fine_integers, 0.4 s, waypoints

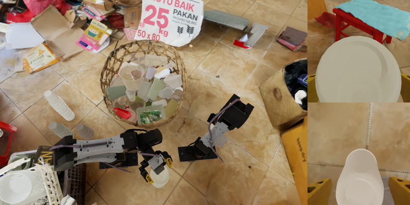R 198 -416 114, 33 -25 -91, -60 -80 0, 74. L -99 0 339, -76 -46 -46, -54 84 5, 93. Camera -168 29 1166, 47 -3 -88, -8 -100 -1
19801,-41633,11418,27919,-9390,6083,7429,-9929,-17,33926,6192,-19690,3036,9330

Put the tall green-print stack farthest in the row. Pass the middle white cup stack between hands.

18996,-40641,18539,27943,-9094,6192,7683,-7719,968,41200,6374,-19679,3612,9362
